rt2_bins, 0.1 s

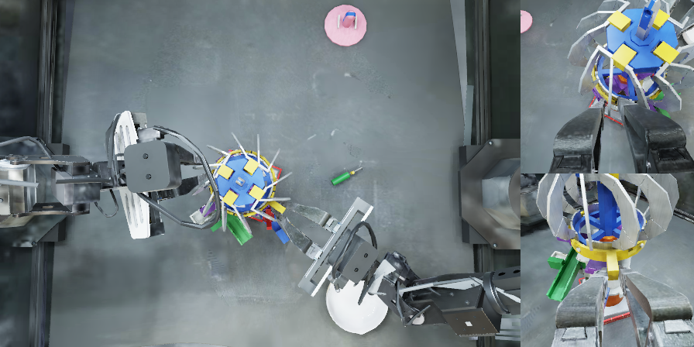R -27 -28 170, 54 80 -25, 83 -56 0, 10. L 29 90 216, 13 -72 -68, -98 -17 0, 9. Camera -4 6 721, 6 0 -100, 0 -100 0

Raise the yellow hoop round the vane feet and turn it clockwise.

0 130 127 128 128 128 126 160 128 128 128 128 128 128 193
